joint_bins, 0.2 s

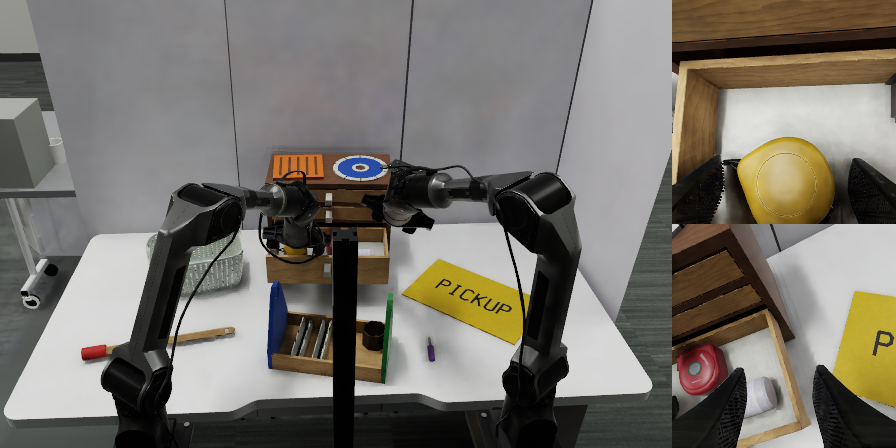R joints 39 96 -66 -50 40 95, 393 -133 211, 71 -6 -70, -32 -92 -25, 40. L joints -37 122 -91 32 44 -46, 453 76 98, 50 7 -86, -7 -99 -12, 74. Camera -657 28 870, 84 -3 -54, -4 -100 0

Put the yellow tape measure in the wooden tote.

128 128 128 128 128 128 103 128 128 128 129 129 127 83
